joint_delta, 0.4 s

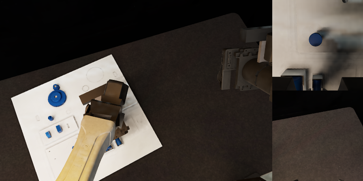R joints -17 69 67 -44 0 0, 298 -338 199, 66 -19 -72, -29 -96 0, 73. L joints -37 118 89 -53 -7 -40, 308 12 30, 19 1 -98, 6 -100 0, 22. Camera 162 16 756, 34 -16 -93, -40 -92 1

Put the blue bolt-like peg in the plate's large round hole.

L501408487501502508501
